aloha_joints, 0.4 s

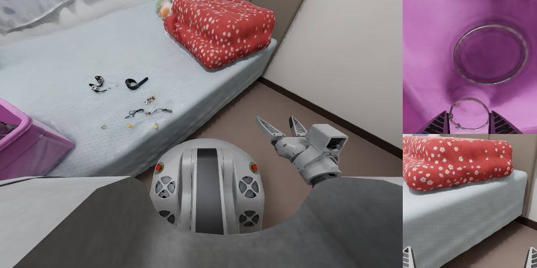R joints -148 6 8 -168 6 0 7, 287 -258 121, 94 0 -34, 0 -100 1, 119. L joints -95 39 -114 -102 6 9 27, 261 814 43, 38 42 -82, -75 66 -1, 42. Base. Head 0 62. Camera 35 25 482, 46 0 -89, 0 -100 0
[-1.664, 0.678, -1.986, -1.777, 0.112, 0.155, 0.474, 0.35, -2.587, 0.100, 0.145, -2.937, 0.113, 0.000, 0.128, 0.99, 0.000, 0.000, 0.000, 0.000, 1.085]

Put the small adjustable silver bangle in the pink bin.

[-1.643, 0.701, -2.000, -1.755, 0.120, 0.166, 0.473, 0.30, -2.587, 0.100, 0.145, -2.937, 0.113, 0.000, 0.128, 0.99, 0.000, 0.000, 0.000, 0.000, 1.083]
